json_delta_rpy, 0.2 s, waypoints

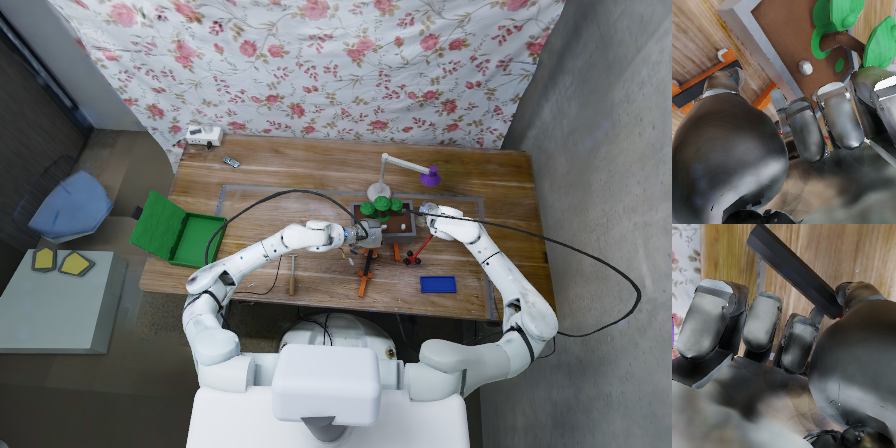R 555 -343 133, 0 -47 -88, -80 -53 28, 18, tips 32 -144 243, 32 -172 242, 29 -143 144, 51 -139 138, 63 -148 117. L 496 -98 129, 42 9 -90, 35 -94 7, 36, tips -46 146 230, -44 193 230, -14 157 133, 6 159 130, 24 168 117. Camera -83 -30 1392, 45 3 -89, 4 -100 -1

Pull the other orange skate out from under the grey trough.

{"right": {"position": {"x": 5.5, "y": -19.4, "z": -4.9}, "rotation": {"roll": 0.1, "pitch": -0.4, "yaw": -3.7}, "grip": 0.00, "index": {"index_x": 0.0, "index_y": 0.1, "index_z": -0.1}, "little": {"little_x": -0.1, "little_y": -0.1, "little_z": 0.0}}, "left": {"position": {"x": -4.9, "y": -20.4, "z": -8.1}, "rotation": {"roll": 0.0, "pitch": -1.5, "yaw": -1.3}, "grip": 0.37, "index": {"index_x": 0.1, "index_y": -0.4, "index_z": -0.1}}}
